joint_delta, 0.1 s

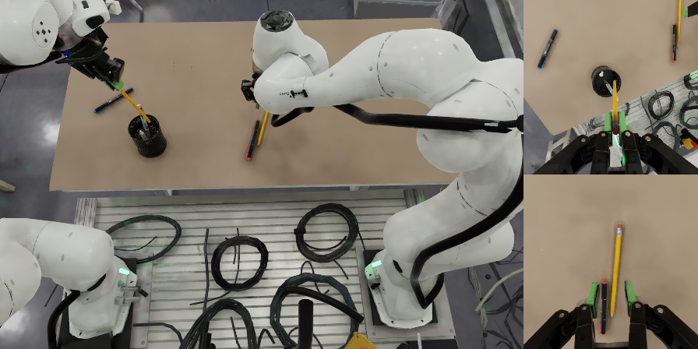R joints -1 8 40 -126 -8 136 55, 438 -51 64, 6 5 -100, -14 -99 -5, 31. L joints -10 -38 -1 -136 -13 102 12, 352 293 285, 2 -22 -98, -34 -92 20, 6. Camera -227 -4 1049, 41 -3 -91, -3 -100 1

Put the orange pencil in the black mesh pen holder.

R509514493516485473536501 L504491497495513497499494
